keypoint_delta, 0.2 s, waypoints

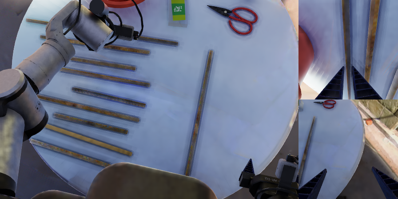R 316 1012 42, 15 71 69, 98 0 -21, 103. L -152 1119 457, 5 95 32, -16 32 -93, 19. Camera 1143, 0 98 21, 100 0 0

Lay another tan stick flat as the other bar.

R500500500496500501504500499 L501505502501498504499501496
